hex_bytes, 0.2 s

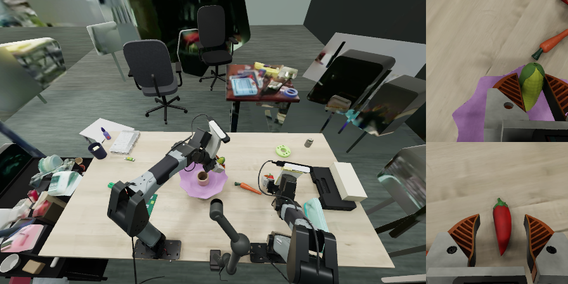R 308 812 442, 11 59 80, 98 8 -18, 64. L 18 682 458, 52 80 31, 46 4 -89, 33. Camera 877, -1 75 66, 100 1 0

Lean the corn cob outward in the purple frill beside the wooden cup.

7AE7FD8B78207027F26AB7A181386A7C378A7EDBD2
